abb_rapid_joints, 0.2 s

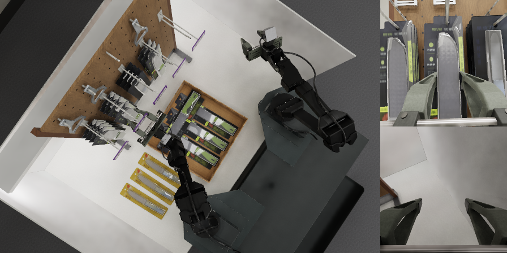R joints -29 -37 60 3 10 3, 288 -433 272, 75 -35 -56, -48 -87 -9, 68. L joints -35 21 30 -30 -85 21, 474 97 357, 88 -1 47, 0 -100 -1, 38. Camera 251 54 1436, 3 -4 -100, -82 -57 0
T_ROB_R: MoveAbsJ [-29.4,-37.3,60.2,2.5,9.7,2.8], vmax, fine, tool0;
T_ROB_R: g_MoveTo 68.4;
T_ROB_L: MoveAbsJ [-34.8,21.3,30.0,-29.9,-85.4,21.5], vmax, fine, tool0;
T_ROB_L: g_MoveTo 37.9;

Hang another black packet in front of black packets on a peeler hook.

T_ROB_R: g_MoveTo 68.6;
T_ROB_L: MoveAbsJ [-34.0,22.7,28.1,-29.1,-85.7,20.9], vmax, fine, tool0;
T_ROB_L: g_MoveTo 0.0;
